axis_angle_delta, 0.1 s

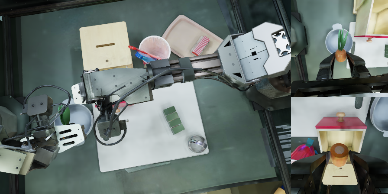R 37 70 143, 21 -1 -98, 1 100 -1, 36. L -65 212 98, 28 -5 -96, 8 -99 7, 35. Camera -124 -1 705, 20 -4 -98, -17 -99 0

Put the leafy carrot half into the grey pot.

right position: 0.1 0.0 -1.0; rotation: -0.40 0.88 -0.27 0.3; gripper: 0.0
left position: 0.0 0.0 0.0; gripper: 0.0
